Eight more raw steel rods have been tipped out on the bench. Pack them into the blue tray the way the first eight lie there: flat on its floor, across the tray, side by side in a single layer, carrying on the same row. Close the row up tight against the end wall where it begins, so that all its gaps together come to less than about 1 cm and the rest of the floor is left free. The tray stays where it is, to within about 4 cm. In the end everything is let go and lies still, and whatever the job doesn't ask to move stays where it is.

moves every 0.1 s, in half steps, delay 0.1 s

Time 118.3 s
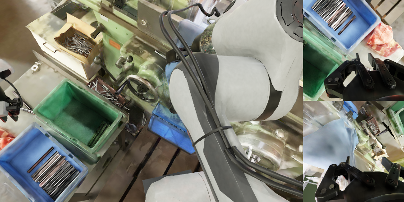C565 R539616335488588547402498479087e554571185 L398677307502598480401499485030e392545222

L471480585496464494500
L466484591496462494500
L464488595496460494500
L469488587496464494500
L464494591498462494500
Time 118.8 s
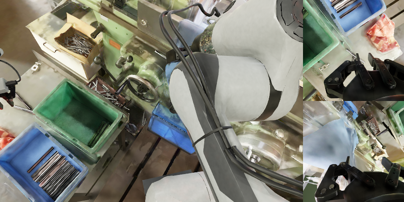C565 R539616335488588547402498479087e554571185 L391678321507598481408499461030e393547234

L462500593498460496500
L467498585498464496500
L467506585500464496500
L471510581500466494500
L473512577502468494500
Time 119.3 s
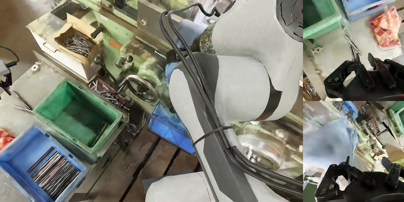C565 R539616335488588547402498479087e554571185 L384682332510598481419497442030e392551246

L475510573502472496500
L481510563504476496500
L488508556506480496500
L492504548506484496500
L492500544506486496500
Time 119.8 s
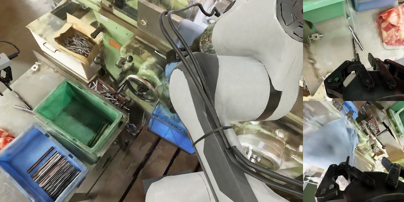C565 R539616335488588547402498479087e554571185 L382687337512598482427496432030e392554253

L492498542506486496500
L490496540506488496500
L490496540506488496500
L493494538506490496500
L493488538506492494500
